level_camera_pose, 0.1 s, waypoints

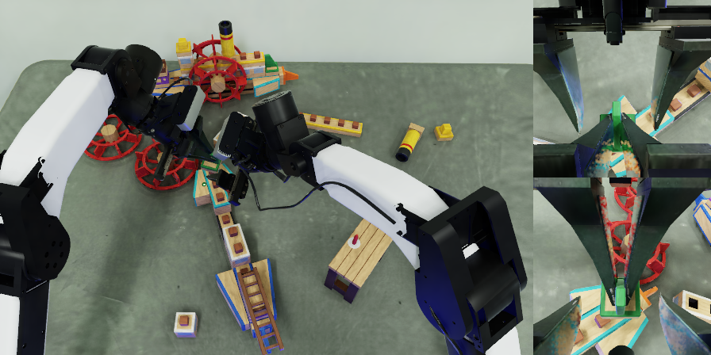R -86 591 460, -72 60 34, 26 -21 94, 59. L -97 573 459, 64 77 -1, -27 22 -94, 5. Camera 708, 0 81 58, 100 0 0
R479648365428560534526479594059 L476643365564577499473522406005

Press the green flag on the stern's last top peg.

R478648366428560534527478594060 L476643365564577500474521406000
